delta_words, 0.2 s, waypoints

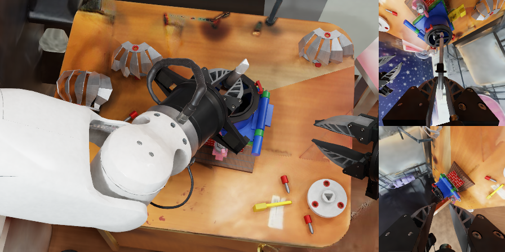R 197 731 295, -76 42 49, 3 79 -62, 30. L 60 645 345, 49 48 73, -74 -21 64, 12. Camera 924, 0 92 39, 100 0 0

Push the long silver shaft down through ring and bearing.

R right 0 tipaway 0 open 1 L right 1 down 1 away 11 tipaway 1 ccw 2 tipright 5 close 12
